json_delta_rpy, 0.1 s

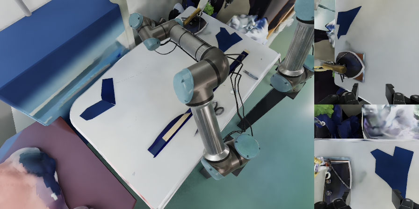R 626 -355 244, 0 0 -100, -100 -2 0, 74. L 764 34 206, 1 -67 -74, -2 74 -67, 51. Camera 125 715 1107, 32 -29 -90, -73 -69 -4

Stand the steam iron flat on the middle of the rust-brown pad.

{"right": {"position": {"x": 0.3, "y": 0.2, "z": 0.1}, "grip": 0.84}}
